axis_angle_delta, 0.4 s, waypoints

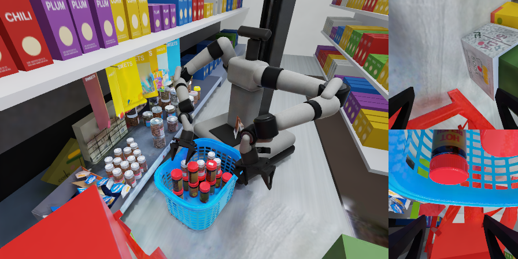R 483 117 158, 60 41 -69, -57 82 -1, 63. L 341 422 210, -5 47 -88, -22 86 47, 89. Camera 781 687 761, -45 -69 -56, -84 55 0

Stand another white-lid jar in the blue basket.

right position: 11.7 -9.1 1.2; rotation: -0.33 0.25 -0.91 20.9; gripper: 6.5
left position: 0.0 0.1 0.0; rotation: -0.95 0.23 0.21 0.5; gripper: 9.0
